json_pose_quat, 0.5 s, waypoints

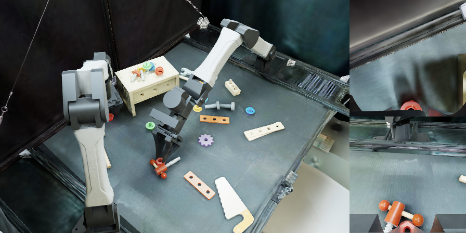R 42 179 21, -6 85 -52, 100 7 0, 19. L 317 153 19, 30 -11 -95, -37 -93 -1, 58. Camera -329 597 833, 41 -54 -74, -79 -61 0
{"right": {"position": [0.042, 0.179, 0.021], "rotation": [0.360, -0.593, -0.638, -0.334], "gripper": 0.019}, "left": {"position": [0.317, 0.153, 0.019], "rotation": [0.025, 0.969, -0.187, 0.161], "gripper": 0.058}}

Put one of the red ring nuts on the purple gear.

{"right": {"position": [0.020, 0.098, 0.096], "rotation": [0.375, -0.590, -0.623, -0.351], "gripper": 0.000}}
